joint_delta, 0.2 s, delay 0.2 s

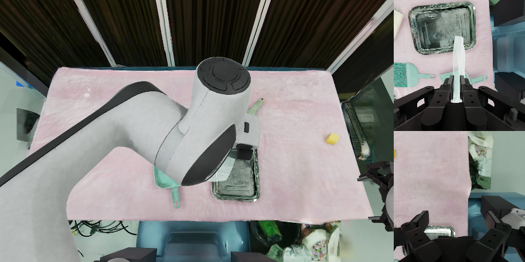R joints -13 -44 -20 -154 -15 111 22, 266 -434 298, -2 1 -100, -100 -2 2, 85. L joints -17 -15 -21 -131 -6 116 17, 364 -41 304, -2 1 -100, -99 11 2, 9. Camera 195 -17 850, 39 2 -92, 4 -100 -1

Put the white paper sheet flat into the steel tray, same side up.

L479503449492488525404492
